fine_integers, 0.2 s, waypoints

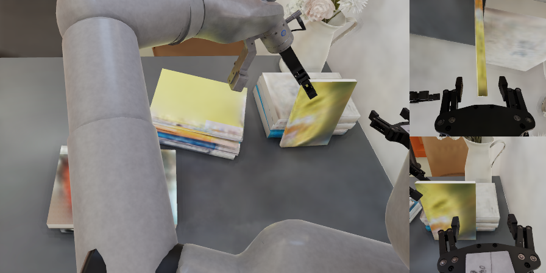R 490 -166 221, 87 39 -30, 42 -91 3, 70. L 546 11 186, 10 -68 -73, 89 39 -23, 54. Camera -70 197 737, 59 0 -81, 23 -96 17
49025,-16574,22110,-23045,-5392,-16940,6980,54620,1077,18561,13025,21900,-7845,5376

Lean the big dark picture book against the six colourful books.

49025,-16574,22110,-23045,-5392,-16940,6980,54486,1865,19361,13013,21922,-7838,5448
